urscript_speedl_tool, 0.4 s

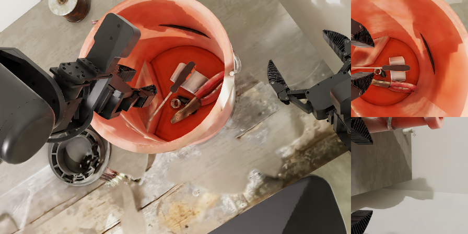R 51 707 219, -44 27 86, 89 -1 46, 105. L -245 637 144, 11 95 28, 78 9 -62, 43. Camera 855, -26 96 11, 97 26 0

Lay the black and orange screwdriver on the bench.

speedl(in_tool([0.000, 0.000, 0.000, 0.00, 0.00, 0.00]), a=5) # right
rq_move(0) # right
speedl(in_tool([0.027, 0.025, 0.115, -0.05, -0.06, 0.03]), a=5) # left
rq_move(154) # left
